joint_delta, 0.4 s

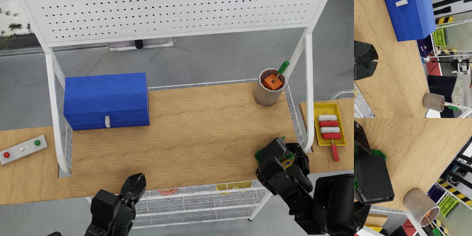R joints -40 -67 67 -131 -73 44 -55, 471 -241 145, 79 -4 -61, 35 -79 50, 73. L joints 3 67 -27 -142 66 26 31, 423 121 199, 77 -43 -47, -49 -87 0, 0. Camera 146 60 1100, 43 -5 -90, -11 -99 0

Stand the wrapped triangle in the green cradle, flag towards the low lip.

R507509511520522493520490
